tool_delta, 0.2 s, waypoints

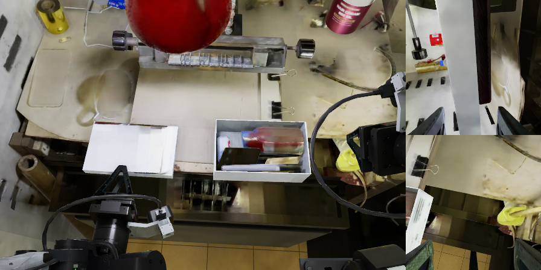R 277 473 208, -10 83 55, 98 0 18, 66. L -139 585 169, 5 20 98, -6 98 -20, 43. Camera 705, 1 91 40, 100 -1 0

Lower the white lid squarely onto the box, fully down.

R500500500500500500501 L505500501499502496501
